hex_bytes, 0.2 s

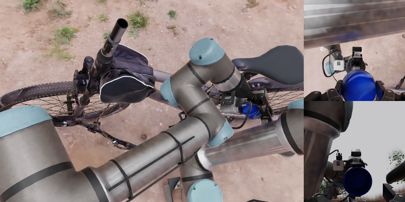R 417 668 224, -72 -65 25, 30 5 95, 87. L 382 638 234, 71 66 -25, -65 75 15, 63. Camera 1422, 7 93 37, 100 -8 0

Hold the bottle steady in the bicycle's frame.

5C58268387876DB6C300B7CB916787734798730BE2
